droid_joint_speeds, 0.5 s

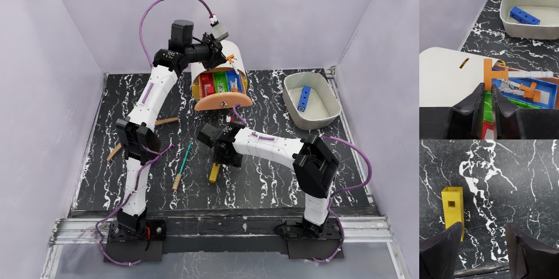R joints 56 107 82 -58 22 68, 232 -21 80, 38 -11 -92, -22 -97 3, 51. L joints -23 130 142 -36 38 25, 519 -10 320, 42 -85 -31, -91 -40 -15, 10. Camera -178 25 951, 50 2 -86, 0 -100 -3

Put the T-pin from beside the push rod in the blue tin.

[0.10, 0.18, 0.18, -0.03, 0.02, 0.11, 0.43, 0.00, -0.02, -0.27, 0.24, 0.01, 0.01, 1.00]
